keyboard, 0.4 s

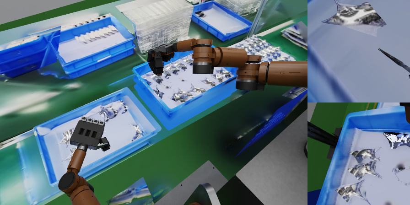R 27 720 767, 3 84 -55, 6 -55 -83, 43, tips -94 -75 148, -98 -117 148, -74 -134 146, -37 -90 42, -19 -109 35. L -288 939 489, -2 100 3, -48 -3 88, 0, tips -102 89 132, -85 96 131, -43 76 98, -37 91 42, -18 109 34. Camera 986, 0 79 62, 100 0 0

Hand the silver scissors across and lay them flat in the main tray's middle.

R> x1 L> d1 r28
